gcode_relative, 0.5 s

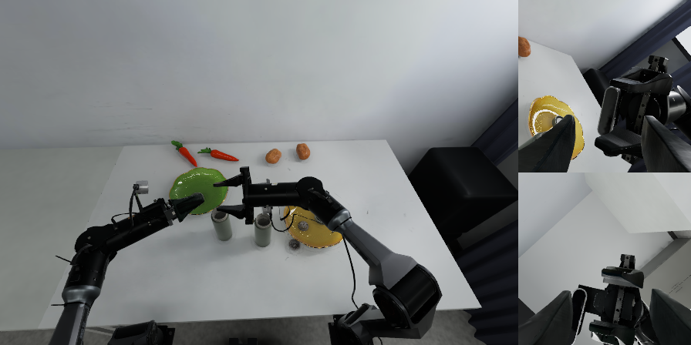R 266 63 358, 13 97 -19, -64 -6 -76, 55. L 253 120 370, 52 -85 -7, -52 -38 77, 46. Camera -69 -17 854, 64 -3 -77, -5 -100 0

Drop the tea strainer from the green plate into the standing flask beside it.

T1 G91 G1 X-6.4 Y-36.5 Z-33.7 A-12.3 B-1.2 C-1.4 S56.2
T2 G91 G1 X0.0 Y0.0 Z0.0 A0.0 B0.0 C0.0 S47.6
